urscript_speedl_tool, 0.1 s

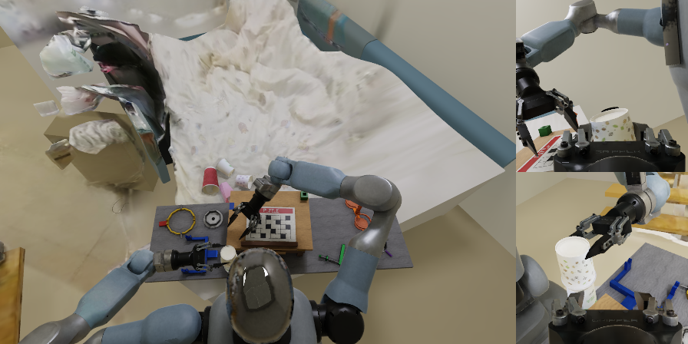R -107 1034 422, -60 59 -55, -67 2 75, 69. L -130 1021 331, 99 1 11, 11 22 -97, 56. Camera 1296, -1 83 56, 100 2 0

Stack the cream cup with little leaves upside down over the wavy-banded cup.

speedl(in_tool([0.000, 0.000, 0.000, 0.00, 0.00, 0.00]), a=5) # right
rq_move(85) # right
speedl(in_tool([-0.029, 0.010, -0.001, 0.00, 0.00, 0.00]), a=5) # left
rq_move(134) # left
